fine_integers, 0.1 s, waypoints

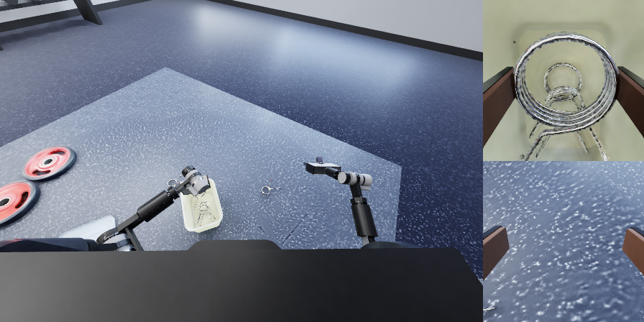R 690 -456 233, 72 2 -69, 1 -100 -2, 74. L 545 209 143, 13 4 -99, 30 -95 0, 59. Base. Camera 136 -1 1028, 58 -3 -81, -1 -100 3
68970,-45588,23286,-28705,4,-12290,7400,54464,20925,14250,-30787,-4767,-2053,5875,0,0,0

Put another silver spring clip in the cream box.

68979,-45595,23355,-28705,6,-12289,7400,54285,21004,8246,-30650,-5602,-1824,1772,-16,-1,7
